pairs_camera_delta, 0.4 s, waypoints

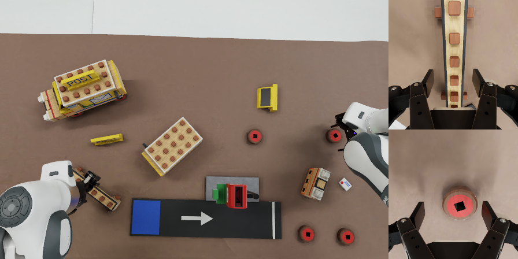R 492 30 863, -2 18 98, -20 -96 17, 80. L -328 195 789, -1 16 99, 58 -80 14, 61. Camera 878, 2 -15 -99

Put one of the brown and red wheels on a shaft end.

R: position x=-1 y=-6 z=+20 rotation rx=+0.6 ry=-0.2 rz=+0.6 grip=+1 | L: position x=-2 y=+0 z=+18 rotation rx=+0.7 ry=-1.0 rz=+0.4 grip=+1
